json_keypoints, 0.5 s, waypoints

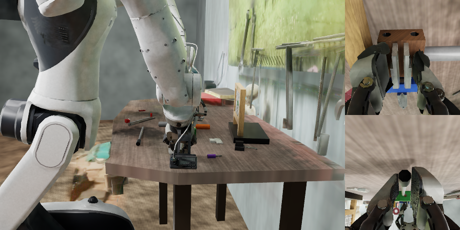R 324 -264 18, 8 50 -86, -99 16 0, 14. L 363 56 40, -1 -1 -100, -99 17 1, 25. Camera 214 -1083 336, 10 97 -24, 99 -11 0
{"right": {"points": [314.3, -323.6, 121.9, 340.4, -266.9, 18.0, 307.0, -261.3, 18.2]}, "left": {"points": [364.4, 56.8, 159.6, 340.9, 59.4, 39.9, 384.9, 52.0, 39.4]}}

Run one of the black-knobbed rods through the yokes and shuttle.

{"right": {"points": [312.0, -329.3, 122.4, 331.0, -271.1, 18.8, 311.3, -267.9, 18.9]}, "left": {"points": [364.4, 56.6, 159.7, 352.9, 57.2, 39.8, 372.7, 53.9, 39.6]}}
